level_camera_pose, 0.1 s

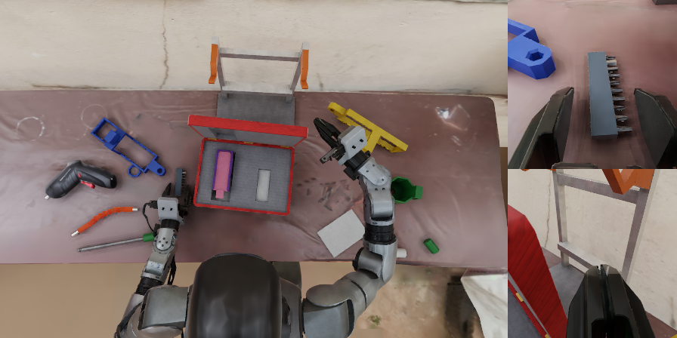R 159 631 218, -64 11 76, 76 -2 64, 0. L -199 847 95, 8 37 93, 99 3 -10, 46. Camera 860, 2 98 17, 100 -2 0
R540658305436511576576498564000 L450712274508537593599503490046

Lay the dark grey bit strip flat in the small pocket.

R540658305436511576576498565000 L451712274509536593599502489045
